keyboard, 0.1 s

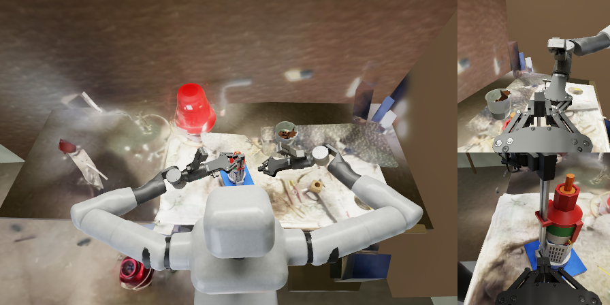R 126 945 488, -91 42 1, 1 0 100, 0. L 33 849 489, 94 -9 32, 32 1 -95, 15. Camera 1135, -1 86 52, 100 1 0

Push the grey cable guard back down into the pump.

L> f2 x15
